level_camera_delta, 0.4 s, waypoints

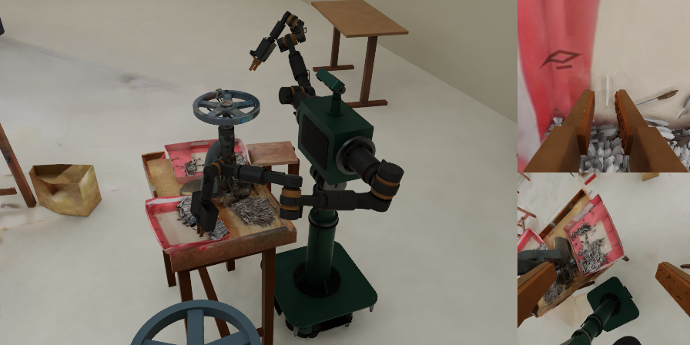R -26 817 2081, -55 81 -19, 21 36 91, 72. L -227 1188 1324, -20 98 -7, -52 -5 85, 14. Camera 1243, 0 56 83, 100 0 0

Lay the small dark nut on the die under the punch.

R500500500500500500500 L499449498500500501499
